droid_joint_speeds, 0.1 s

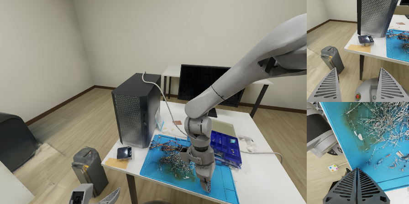R joints 41 -18 -148 -107 131 -52 -18, 173 -219 24, -18 -25 -95, 81 -59 0, 1. L joints 143 0 1 -158 1 35 1, 147 233 68, 76 2 -65, 2 -100 -1, 119. Base. Camera -115 24 641, 87 0 -50, 0 -100 0

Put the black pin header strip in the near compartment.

[0.08, -0.02, 0.00, -0.04, 0.03, -0.03, 0.00, 1.00, 0.00, 0.00, 0.00, 0.00, 0.00, 0.00, 0.00, 0.01, 0.000, 0.000, 0.00]
